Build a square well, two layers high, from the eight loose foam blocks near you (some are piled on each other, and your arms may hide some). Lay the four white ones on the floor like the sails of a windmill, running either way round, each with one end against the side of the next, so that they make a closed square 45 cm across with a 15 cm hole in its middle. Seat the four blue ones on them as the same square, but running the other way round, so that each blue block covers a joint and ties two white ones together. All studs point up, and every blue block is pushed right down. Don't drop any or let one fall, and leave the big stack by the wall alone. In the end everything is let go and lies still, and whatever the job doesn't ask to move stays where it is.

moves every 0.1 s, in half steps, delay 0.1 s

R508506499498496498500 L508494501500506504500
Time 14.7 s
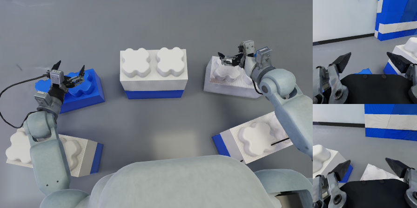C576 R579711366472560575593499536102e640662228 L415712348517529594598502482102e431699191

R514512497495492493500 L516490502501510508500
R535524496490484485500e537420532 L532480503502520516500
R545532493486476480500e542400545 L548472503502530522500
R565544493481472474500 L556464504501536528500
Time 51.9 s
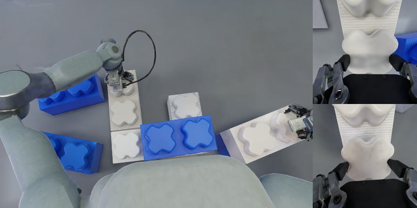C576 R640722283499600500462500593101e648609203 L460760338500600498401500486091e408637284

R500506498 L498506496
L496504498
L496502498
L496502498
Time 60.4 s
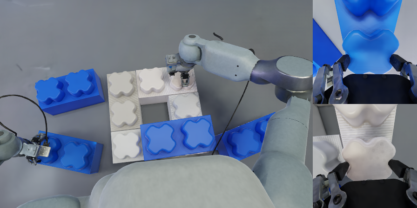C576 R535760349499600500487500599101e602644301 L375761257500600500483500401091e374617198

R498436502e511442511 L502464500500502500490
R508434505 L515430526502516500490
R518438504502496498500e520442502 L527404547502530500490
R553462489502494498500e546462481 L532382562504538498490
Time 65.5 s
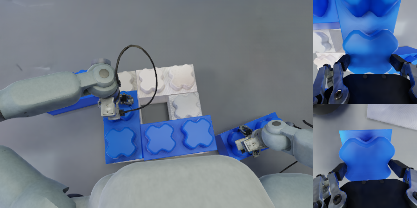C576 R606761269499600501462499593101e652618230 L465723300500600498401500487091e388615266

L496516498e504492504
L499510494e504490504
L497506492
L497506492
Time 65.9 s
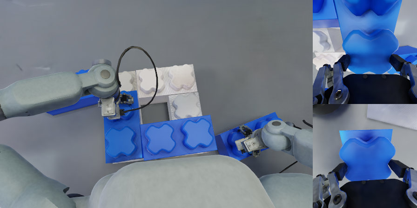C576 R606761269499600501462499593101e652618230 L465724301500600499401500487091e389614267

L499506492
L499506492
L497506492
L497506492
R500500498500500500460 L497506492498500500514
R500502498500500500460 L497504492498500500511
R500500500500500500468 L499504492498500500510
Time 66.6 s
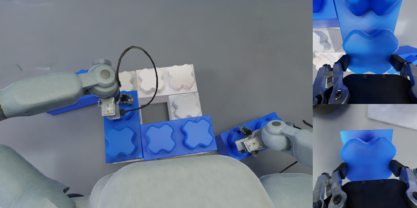C576 R606762268499600500462499593093e652618230 L465724301500600499401500487094e389614267

R500500500500500500468 L501502494
R500498500500500500468 L500486496
L500468498
R500482502 L500446502e495464489
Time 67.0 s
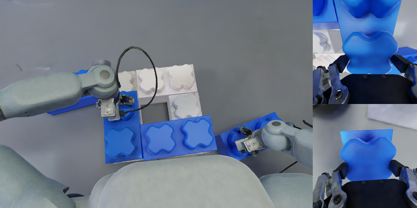C576 R606762268499600500462499593093e652618229 L464723300500600498401499487101e389613267

R500466504500498500490 L502434504e495456487
R491438533502486500490 L489434511504496500500
R484420559502474500490 L478440516502492500500
R479404586506466501490 L444454532502476500500
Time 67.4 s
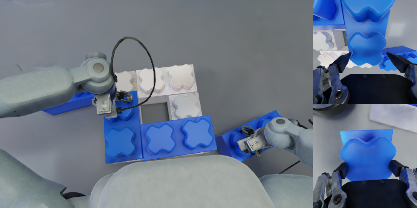C576 R606754270500600498456502590093e652617224 L463712300500600497401499485101e387607263

R480396592506462501490 L417468548504462500500
R482390595506462501490 L392482555504452502500e468490438
R484388593504462500490 L386490554502448502500e476492445
R482388593506462501490 L380500554502446500500
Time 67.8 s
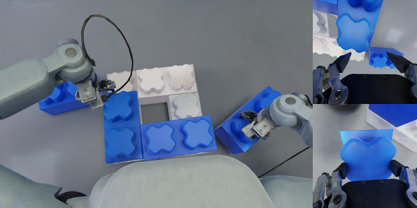C576 R603737283500600498437502577093e651618222 L449707306500600498407499464101e382605254

R482388595506464501490 L380510552502444500500
R474392592506462499490 L383526546502442502500
R466396595506460499490 L385538540500442502500
R442418592504460500490 L388554531500444500500
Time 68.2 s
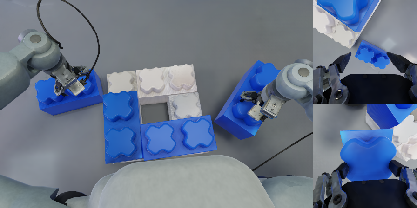C576 R597713300500600498416501554093e651620234 L424710317500600500431500428101e378608245

R426436593504460500490 L390564529500444500500
R403464578504460500490 L395574521498444500500
R392482569504462500490e457508624 L397580519500444502500
R381500544502460500490e449512619 L400584516500446502500
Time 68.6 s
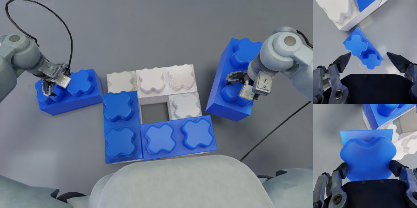C576 R584703315500600499405500531093e647618254 L406721323501600500460500408101e377611244

R375508525502462500490 L402584514498446502500
R378514497500464500490 L400582514498446502500
R381518480500464500490 L398578515500448502500
R403518468500470500490e447480569 L410566513500456502500
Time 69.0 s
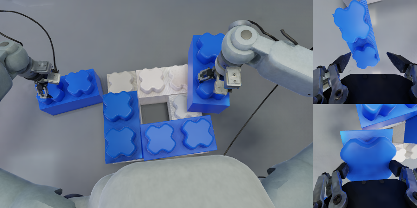C576 R556705320500600500400500502093e635620278 L385739326501600500501500400101e378618249

R419516463500476500490e452472555 L424554512500462502500e510544521
R452508475502484498490 L449536511500474502500e508536515
R468506483502490500490 L465524506500482502500
R485502492e487478511 L483510506500490500500
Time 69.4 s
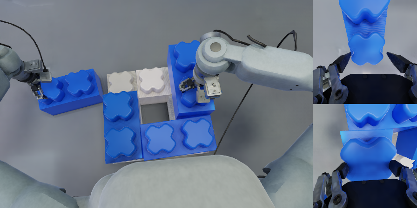C576 R542708314500600500401500487093e626617288 L373749328500600499524499403101e380625252

R494500497e493478507 L493502505
R502496504
R500496504
R500496502
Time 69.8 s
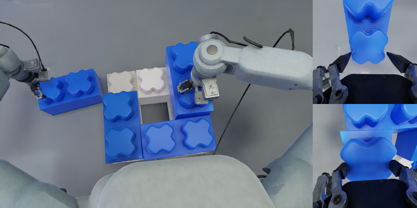C576 R540708313500600500401500486093e625615289 L371750328500600499527499404101e381626253

R500496502
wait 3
R500504496 L502508500
R501508490 L502514502
R501514490e496478502 L502518500
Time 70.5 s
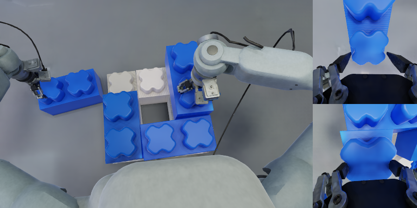C576 R540708313500600500401500486093e625614289 L371751329500600499527499404101e381626254

R501520492e491472505 L500516500
R504518500 L498516500
R504518500 L498516502
R502520500 L498518500
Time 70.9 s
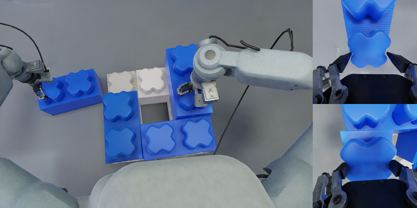C576 R540712312499600500401500486093e624612290 L372754329500600499527499404101e382628255

R502522498e491486507 L498518500
R502524496e489484509 L498518500
R504520500 L498516502
R502520500 L500516500
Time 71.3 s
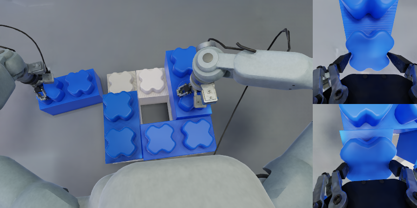C576 R540715311499600500401499486093e623611291 L372757329500600499527499404101e383629256

R500522500 L500516500
R502522500 L498518500
R502520500e491496507 L498518500
R502520500e491494507 L498510500
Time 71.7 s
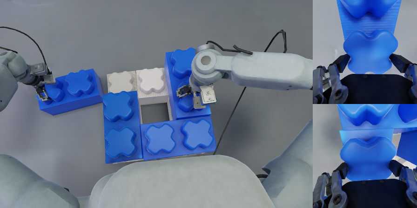C576 R540719311499600500401499486093e622612292 L372761329500600499527499404101e384631258

R502520500
R502520500
R502522500
R502522500
